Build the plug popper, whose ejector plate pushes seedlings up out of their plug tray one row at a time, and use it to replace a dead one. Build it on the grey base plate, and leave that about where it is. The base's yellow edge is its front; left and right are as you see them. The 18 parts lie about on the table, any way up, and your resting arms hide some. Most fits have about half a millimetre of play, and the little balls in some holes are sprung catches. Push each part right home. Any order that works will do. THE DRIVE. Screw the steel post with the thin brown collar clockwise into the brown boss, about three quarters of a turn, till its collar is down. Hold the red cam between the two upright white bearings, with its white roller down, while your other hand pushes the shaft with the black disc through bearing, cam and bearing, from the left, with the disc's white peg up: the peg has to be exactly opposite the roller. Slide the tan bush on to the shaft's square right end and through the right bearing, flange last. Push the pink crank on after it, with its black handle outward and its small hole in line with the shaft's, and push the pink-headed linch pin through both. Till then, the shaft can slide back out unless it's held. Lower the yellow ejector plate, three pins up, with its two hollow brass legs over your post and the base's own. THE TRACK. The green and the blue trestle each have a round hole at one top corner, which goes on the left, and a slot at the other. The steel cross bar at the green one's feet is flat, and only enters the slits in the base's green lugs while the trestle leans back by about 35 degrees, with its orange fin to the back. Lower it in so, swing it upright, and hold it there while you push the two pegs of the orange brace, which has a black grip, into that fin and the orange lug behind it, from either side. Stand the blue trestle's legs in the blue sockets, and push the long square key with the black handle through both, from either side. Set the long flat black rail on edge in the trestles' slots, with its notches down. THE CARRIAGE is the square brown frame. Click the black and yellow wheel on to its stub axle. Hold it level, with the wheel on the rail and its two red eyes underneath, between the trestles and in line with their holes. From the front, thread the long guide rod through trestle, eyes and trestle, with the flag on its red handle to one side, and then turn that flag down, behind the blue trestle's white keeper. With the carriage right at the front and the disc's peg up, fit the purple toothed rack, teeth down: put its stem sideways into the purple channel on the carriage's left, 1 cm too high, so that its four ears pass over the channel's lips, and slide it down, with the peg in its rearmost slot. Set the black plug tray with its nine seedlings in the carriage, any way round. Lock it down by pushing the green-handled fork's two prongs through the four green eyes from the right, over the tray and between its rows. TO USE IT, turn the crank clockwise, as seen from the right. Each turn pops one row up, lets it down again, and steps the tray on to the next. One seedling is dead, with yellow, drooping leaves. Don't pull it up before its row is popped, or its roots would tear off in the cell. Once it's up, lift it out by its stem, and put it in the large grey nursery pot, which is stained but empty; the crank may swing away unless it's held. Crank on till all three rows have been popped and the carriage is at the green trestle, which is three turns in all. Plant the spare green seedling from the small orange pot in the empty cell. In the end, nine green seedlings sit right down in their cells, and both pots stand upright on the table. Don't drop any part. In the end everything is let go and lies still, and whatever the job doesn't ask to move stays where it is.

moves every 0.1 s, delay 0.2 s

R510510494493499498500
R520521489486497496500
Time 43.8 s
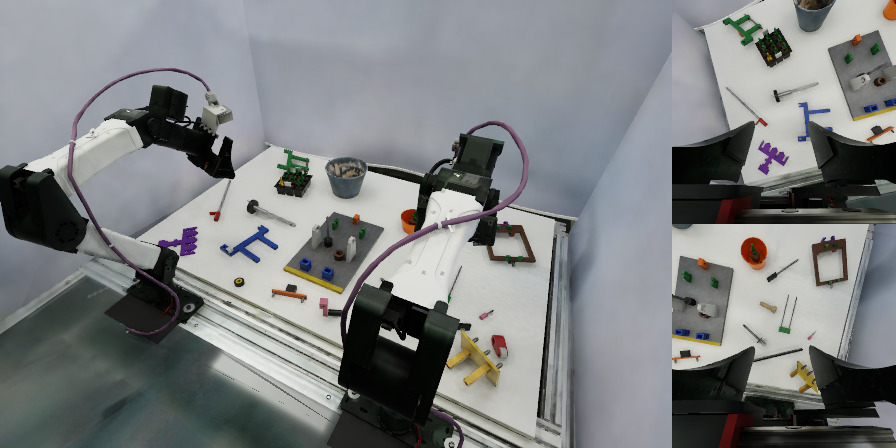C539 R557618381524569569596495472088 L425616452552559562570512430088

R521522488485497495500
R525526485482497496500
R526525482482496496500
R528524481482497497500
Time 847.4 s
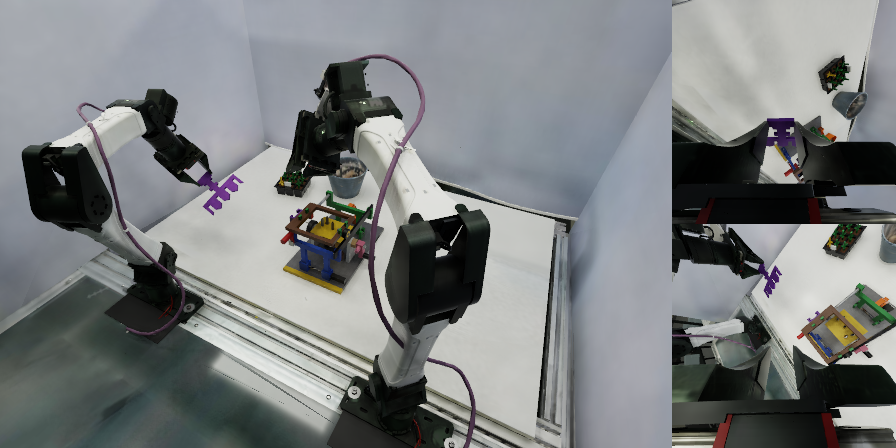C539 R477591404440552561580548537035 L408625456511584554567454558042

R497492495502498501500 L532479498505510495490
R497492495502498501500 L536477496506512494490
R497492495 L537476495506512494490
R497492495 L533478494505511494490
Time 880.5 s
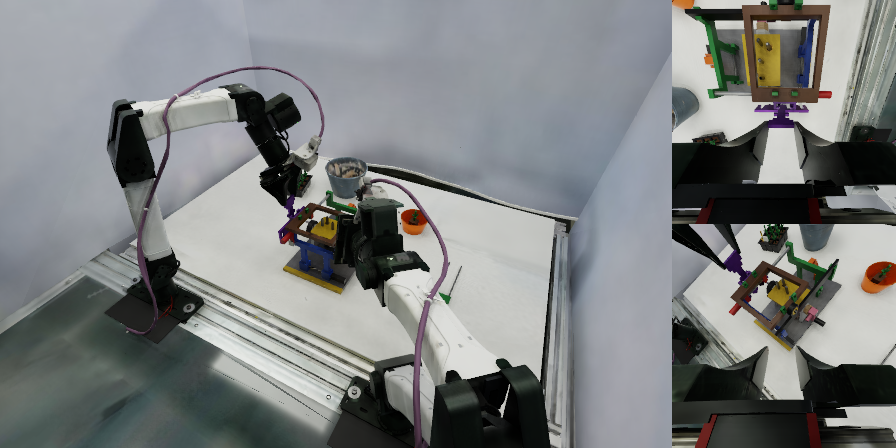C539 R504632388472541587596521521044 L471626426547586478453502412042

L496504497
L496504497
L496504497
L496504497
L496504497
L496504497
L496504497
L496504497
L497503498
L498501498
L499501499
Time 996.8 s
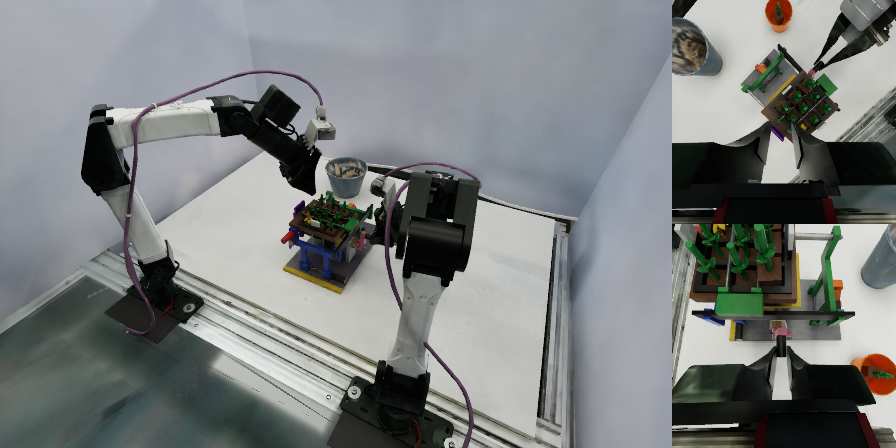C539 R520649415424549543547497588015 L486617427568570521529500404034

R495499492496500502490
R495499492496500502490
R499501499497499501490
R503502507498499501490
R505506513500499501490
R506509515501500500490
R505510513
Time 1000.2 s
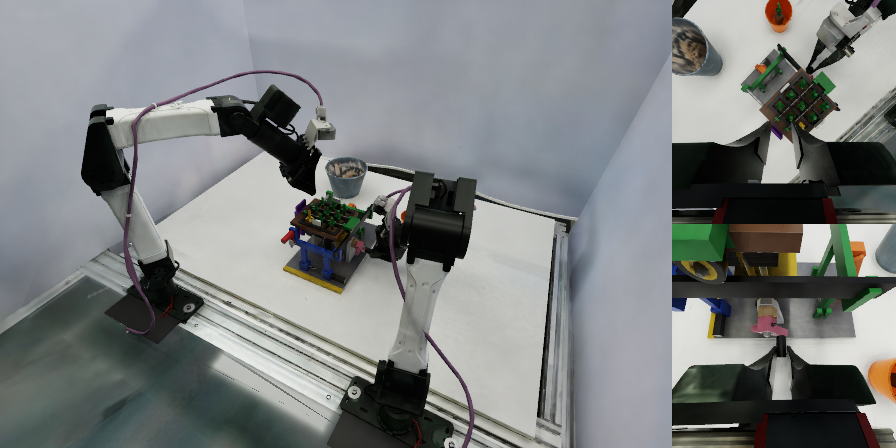C539 R521663417422546543547499588015 L486617427568570521529500404034

R498509495497500498490
R498509495497500498490
R498509495497500498490
R498509496497500498490
R498509496497500498490
R498509496497500498490
R498509496497500498490
R499509496497500498490
R496510491497500498490
R493510487497500498490
R491509482497500498490
R490506479496500498490
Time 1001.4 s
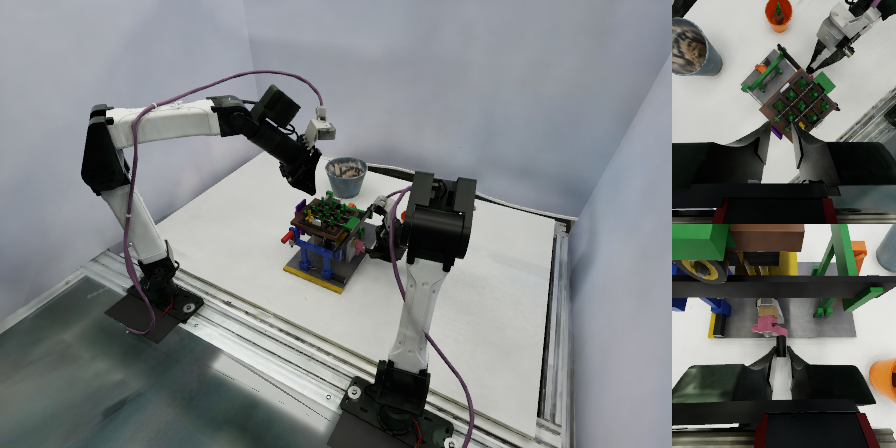C539 R521664416422546542547499588015 L486617427568570521529500404034

R489502476495500499490
R488499474493500500490
R487494474493500501490
R488490474492500502490
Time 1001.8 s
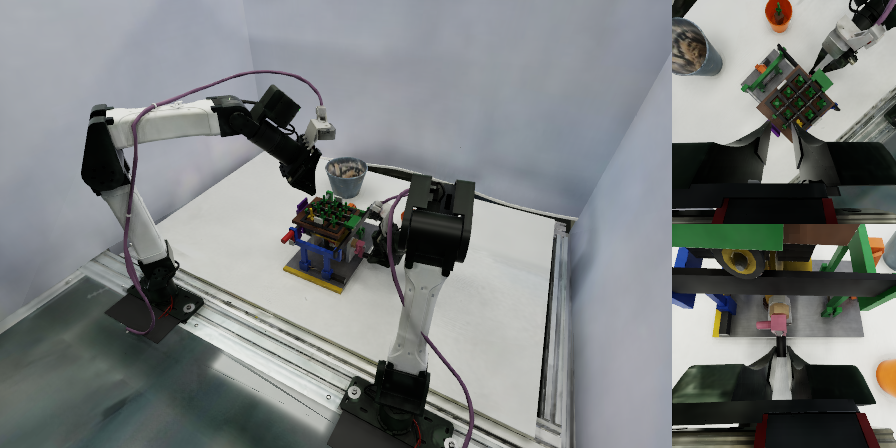C539 R519664413423548543547496588015 L486617427568570521529500404034

R488486475492500503490
R488483476492500504490
R490476481494500504490
R492471487497500504490
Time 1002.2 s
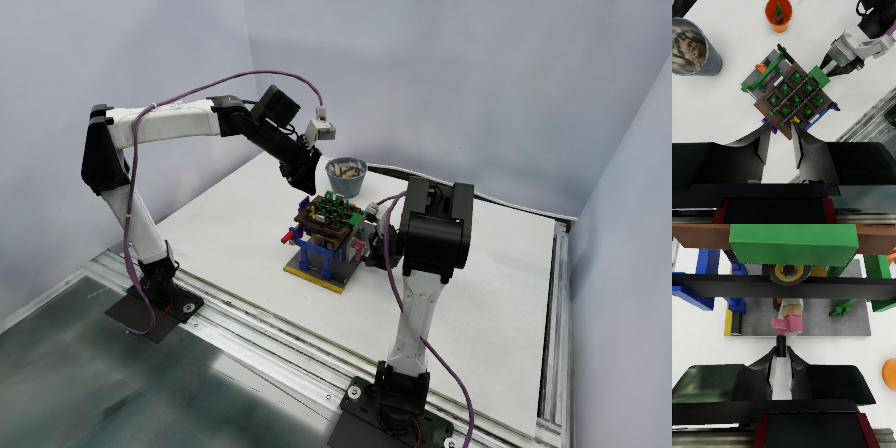C539 R517663409425551542547497588015 L486617427568570521529500404034

R495468493499500504490
R499467498500500503490
R501468501500500503490
R502469503501500503490
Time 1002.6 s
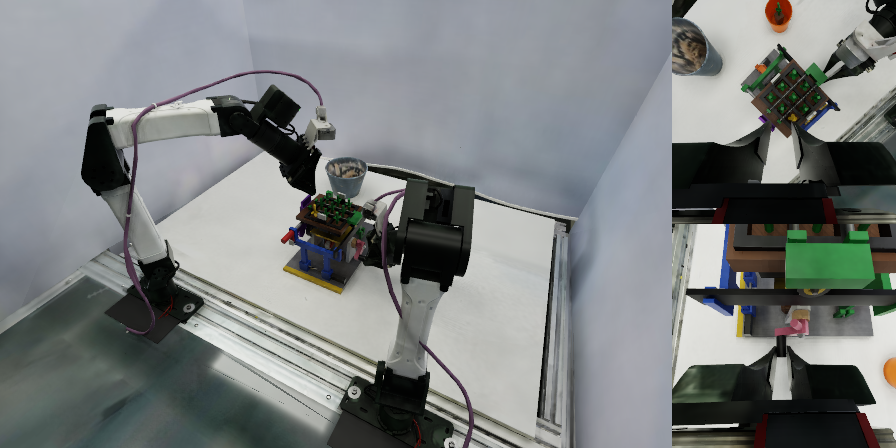C539 R516659406425552541547500588015 L486617427568570521529500404034

R503472505502500503490
R503474507503500503490
R504474509504500503490
R505474511504500503490
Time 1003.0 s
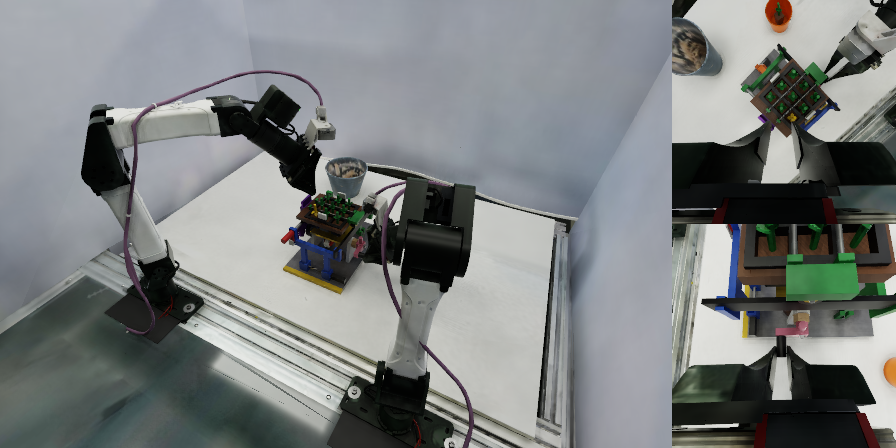C539 R516656406424552538547504588015 L486617427568570521529500404034

R506475514505500503490
R507476516506500502490
R508478519507500502490
R509477521508500502490
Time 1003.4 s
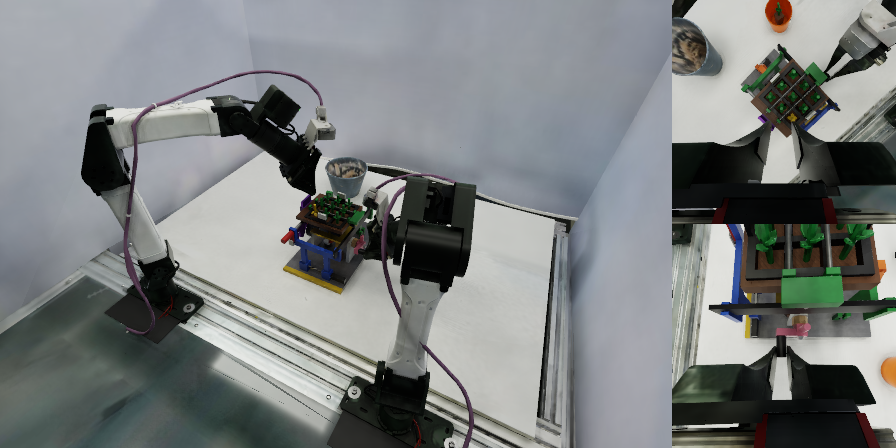C539 R516654406424553537547506588015 L486617427568570521529500404034

R510477521509500502490
R511477524511500501490
R512476527513500501490
R513476528514500501490
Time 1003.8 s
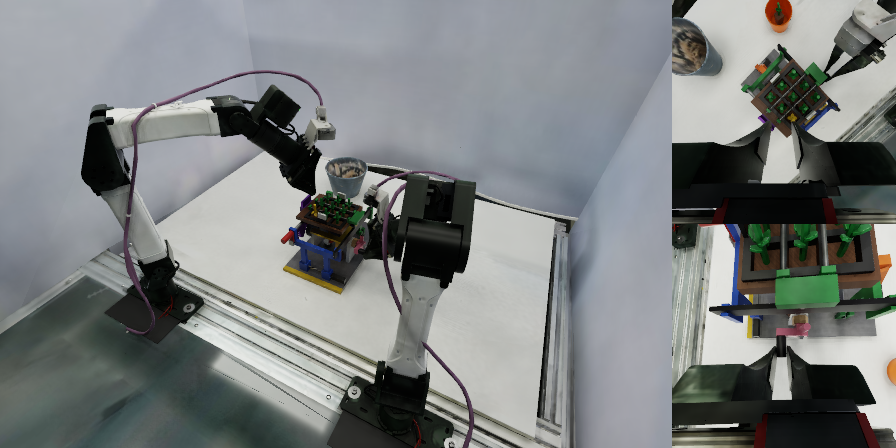C539 R516654406423553535547511588015 L486617427568570521529500404034

R512477527515500500490
R512477526516500499490
R512477525516500499490
R512477526516500499490
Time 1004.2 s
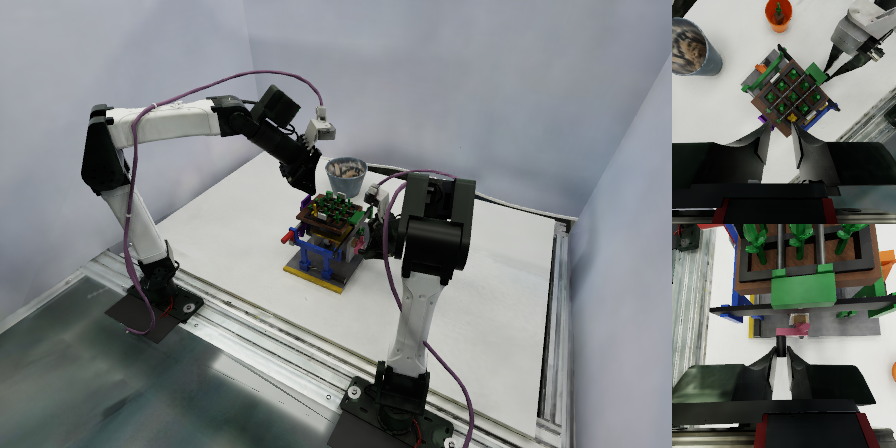C539 R516654406422553533547514587015 L486617427568570521529500404034

R512477526516500499490
R512477526516500499490
R512477526516500499490
R512477526516500499490
R512478525516501499490
R511481524515501498490
R510485522514501497490
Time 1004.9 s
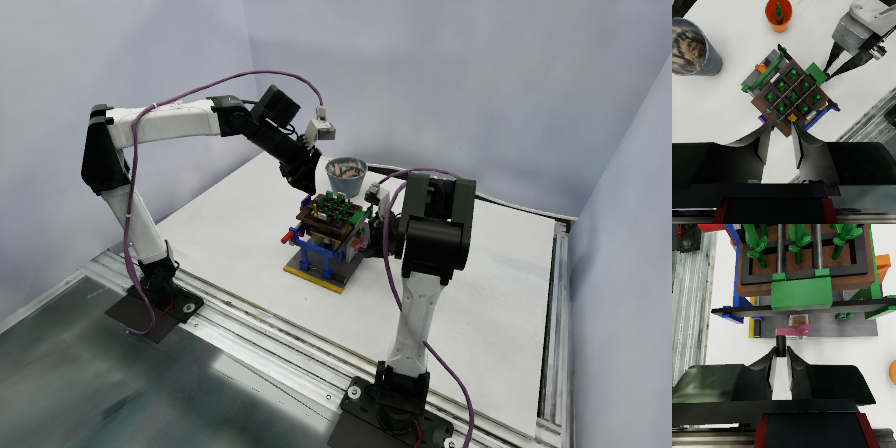C539 R516652407422552534546513588015 L486617427568570521529500404034

R510486521514501497490
R510486521514501497490
R510486521514501497490
R510486521514501496490
R510486521514501496490
R510486521514501497490
R510486521514501497490
R510486521514501496490
R510486521514501497490
R500500500500500500490
hold
hold
hold
hold
R500500500
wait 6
R501499503503500499490
R502498506505500499490
R503497509507500498490
R503497509507500498490
R505495512509500498490
R506494514512500497490
R506494514512500497490
R506493515513500497490
R507492515513500496490
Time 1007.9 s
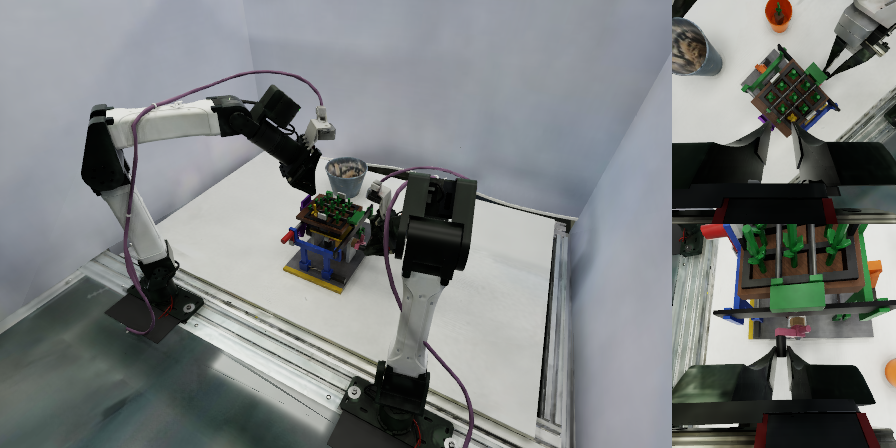C539 R516652407421551534547513588015 L486617427568570521529500404034

R507492515513501496490
R507492515513501496490
R507492515513500497490
R507492515512500497490
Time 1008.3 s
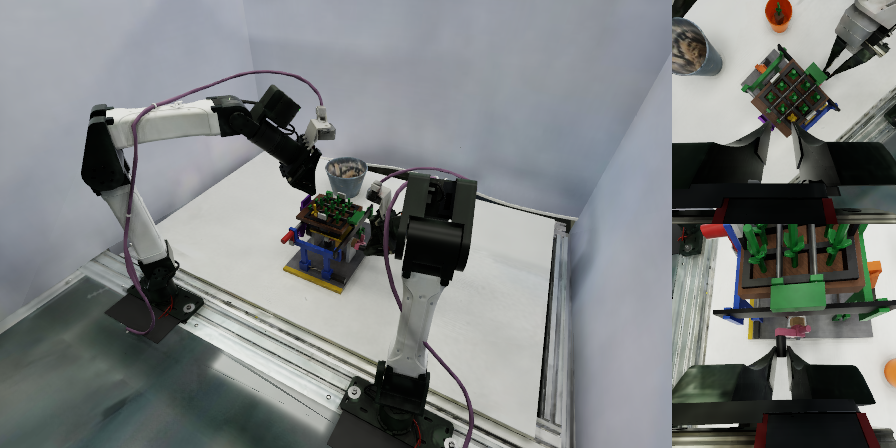C539 R516652407421551535547512588015 L486617427568570521529500404034

R507492515512500497490
R507492515512500497490
R507492515512500497490
R507492515512500497490
R507492515512500497490
R507492515511501497490
R507492515511500497490
R507492515512500497490
R507492515512500497490
R507492515512500497490
R507492515511500497490
R507492515511500497490
R507492515512500497490
R507492515512501497490
R507492515512500497490
R507492515511500497490
R507492515511500497490
R507492515511500497490
R507492515511500497490
R507492515511500497490
R507493516511500497490
R507493516511500497490
R507492516511500497490
R507493516511500497490
R507493516511500497490
R507493515511500497490
R507492516511500497490
R507493516511500497490
R507493515511501497490
R507493515511500497490
R507493516511500497490
R507493515511500497490
R507493515511500497490
R507493515511500497490
R507493516511501497490
R507493516511500497490
R507493515511500497490
R507493515511500497490
R507493515511500497490
R507493515511500497490
R507493515511501497490
R507493515511500497490
R507493515511500497490
R507493516511500497490
R507493516511500497490
R507493516511500497490
R507493516511501497490
R508493516511500497490
R508493516511500497490
R507493516511500497490
R507493516511500497490
R507493516511500497490
R507493516511500497490
R507493516511501497490
R507493516511500497490
R508493516511501497490
R507493516511500497490
R507493516511500497490
R507493516511500497490
R508493516511500497490
R507493516511500497490
R508493516511501497490
R507493516511501497490
R507493516511500497490
R507493516511500497490
R508493516511500497490
R507493516511500497490
R507493516511500497490
R508493516511500497490
R506494512509500497490
R504495510507500498490
R503496508505500499490
R502498505504500499490
R500499503502500499490
R499500500500500500490
hold
R499500500500500500520
R499500500500500500520
R499500500500500500519
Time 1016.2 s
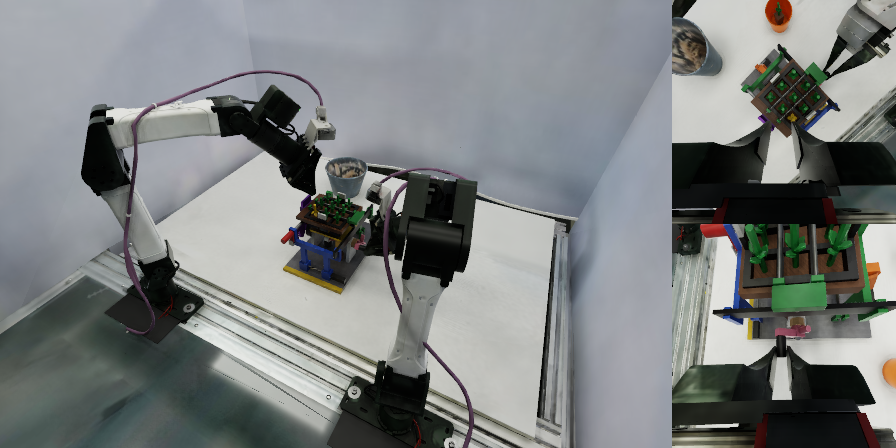C539 R516652407421551535547511588015 L486617427568570521529500404034

R498501496
R497502492495500501500
R497502491495500501500
R497502491495500501500
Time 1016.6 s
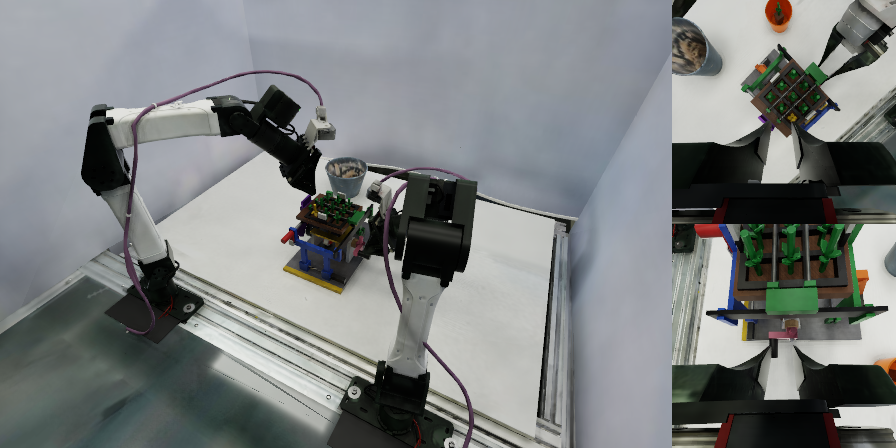C539 R517651410422550538547506588034 L486617427568570521529500404034

R497502491495500502500
R496502491495500502500
R496502491495500501500
R497502491495500501500
R497502491495500501500
R497502491495500501500
R497502491495500501500
R497502491495500501500
R497502491495500502500
R497502491495500502500
R496502491495500501500
R496502491495500501500
R497502492495500501500
R497502492495500501500
R497502492495500501500
R497502491495500501500
R497502491495499501500
R497502491495500501500
R497502492495500501500
R497502492495500501500
R497502492495500501500
R497502492495500501500
R497502492495500501500
R497502492495500501500
R497501493496500501500
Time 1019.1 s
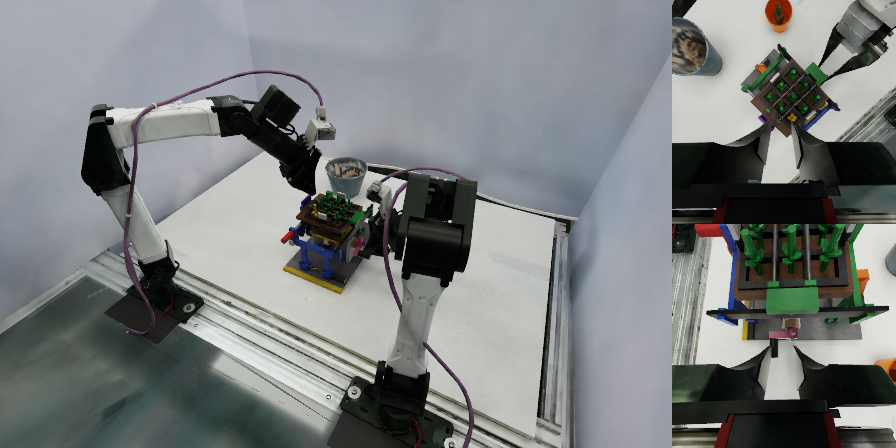C539 R517651409422550537547507588034 L486617427568570521529500404034

R497501494497500501500
R498500496
R499500497
R499500497
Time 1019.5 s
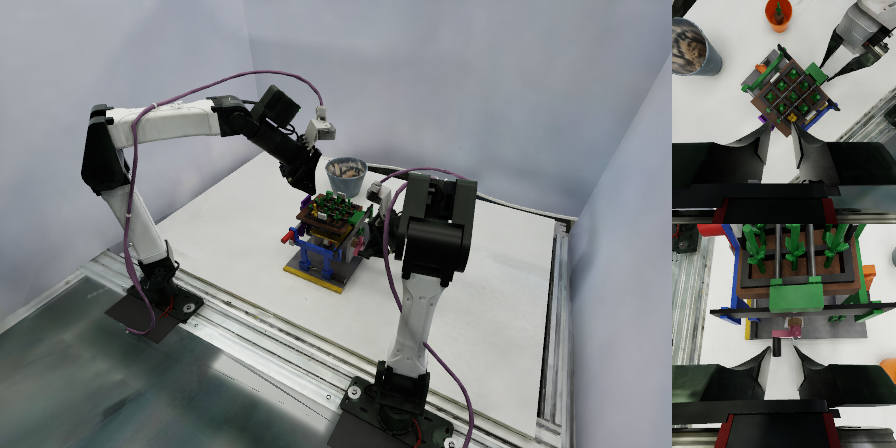C539 R516652408422551536547509588034 L486617427568570521529500404034

R499500498
R499500498
R499500498
R499500498
R499500498
R499500498
R499500498
R499500498
R499500498
R499500498
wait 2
R502492492498499501500
R505483485497498502500
R510473491501499502500
R516464501506500501500
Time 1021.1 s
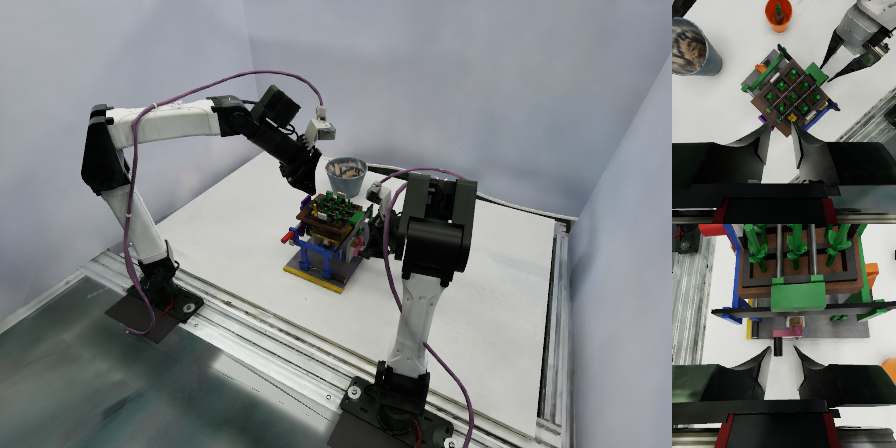C539 R516652407422551535546511588034 L486617427568570521529500404034

R513472505506500500500
R506485504503500500500
R500495500
hold
